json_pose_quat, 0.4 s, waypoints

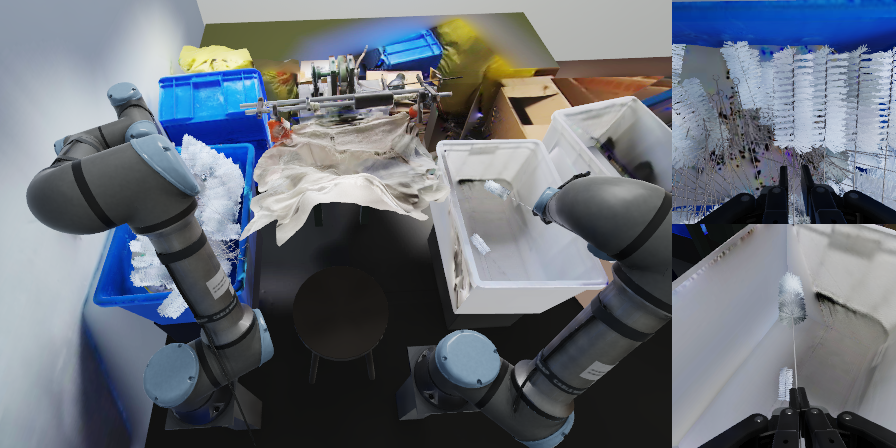R 457 -686 53, 51 32 -80, 53 -85 0, 4. L 639 474 99, 0 0 -100, 100 0 0, 15. Camera -174 -28 994, 55 -2 -83, -5 -100 -1
{"right": {"position": [0.457, -0.686, 0.053], "rotation": [0.089, -0.911, -0.262, -0.304], "gripper": 0.004}, "left": {"position": [0.639, 0.474, 0.099], "rotation": [0.001, 0.706, 0.708, 0.000], "gripper": 0.015}}

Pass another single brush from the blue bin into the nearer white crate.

{"right": {"position": [0.458, -0.686, 0.023], "rotation": [0.046, -0.949, -0.273, -0.152], "gripper": 0.000}, "left": {"position": [0.640, 0.474, 0.081], "rotation": [0.001, 0.704, 0.710, 0.000], "gripper": 0.000}}
